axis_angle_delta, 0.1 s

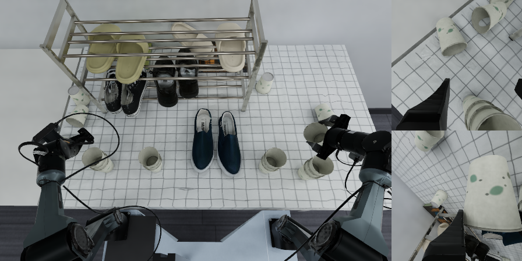R 297 -380 209, 52 17 -83, -79 46 -40, 72. L 243 451 146, 38 29 -88, 74 -67 9, 98. Camera 1 -4 869, 41 3 -91, 4 -100 -2

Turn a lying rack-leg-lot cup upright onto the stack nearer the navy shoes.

right position: -1.1 3.2 2.1; rotation: 0.79 -0.27 -0.56 12.8; gripper: 7.0
left position: 1.0 2.0 -1.0; rotation: -0.11 0.08 0.99 5.0; gripper: 9.9
